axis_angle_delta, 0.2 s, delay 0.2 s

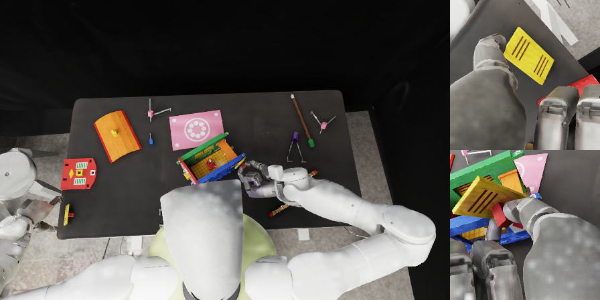R 367 -111 165, 80 58 -15, 58 -69 44, 10, tips -37 -84 195, -35 -100 194, -20 -74 103, 1 -77 96, 20 -84 87. L 228 590 63, -1 11 -99, 100 4 0, 86, tips -58 45 202, -58 146 202, -20 74 102, 0 76 96, 18 82 86. Camera 58 -20 1217, 33 -2 -94, -3 -100 1

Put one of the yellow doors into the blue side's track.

right position: -0.4 0.1 -2.0; rotation: 0.24 0.90 -0.36 9.0; gripper: 0.0; thumb: 0.0 0.0 0.0; index: 0.0 0.0 0.0; middle: 0.0 0.0 0.0
left position: 0.0 0.0 0.0; gripper: 8.8; thumb: 0.0 0.0 0.0; index: 0.0 0.0 0.0; middle: 0.0 0.0 0.0
